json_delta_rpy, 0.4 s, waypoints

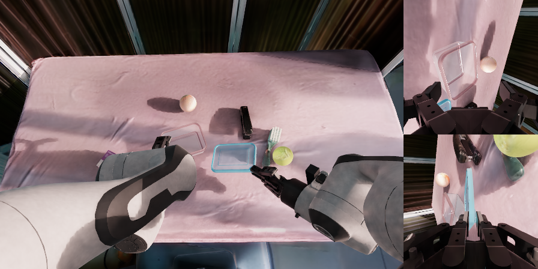R 372 -202 85, 59 64 -50, -35 -36 -87, 11. L 412 54 140, 75 -11 -65, 66 17 73, 85. Camera 164 -43 846, 40 1 -92, 1 -100 -1

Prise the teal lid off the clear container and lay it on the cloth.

{"right": {"position": {"x": 0.8, "y": -4.0, "z": -26.8}, "rotation": {"roll": -0.6, "pitch": -0.2, "yaw": -0.5}, "grip": 0.00}, "left": {"position": {"x": 0.0, "y": 0.2, "z": -0.1}}}
